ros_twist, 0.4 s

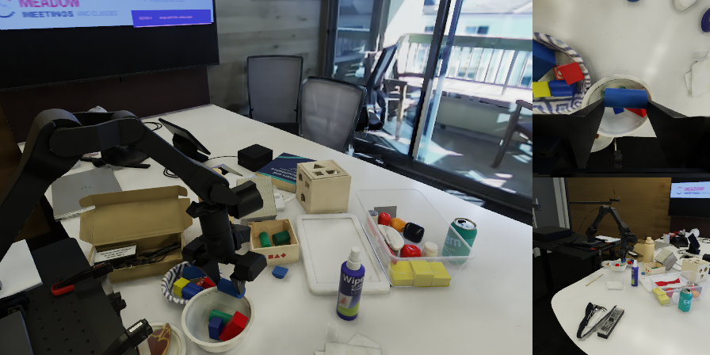R 409 -63 105, 3 -15 -99, 28 -95 15, 55. Camera 126 -509 638, 59 66 -46, 74 -67 -1

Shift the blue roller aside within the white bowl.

twist: {linear: {x: -0.026, y: -0.006, z: 0.003}, angular: {x: 0.14, y: 0.16, z: -0.01}}
gripper: {position: 0.049}
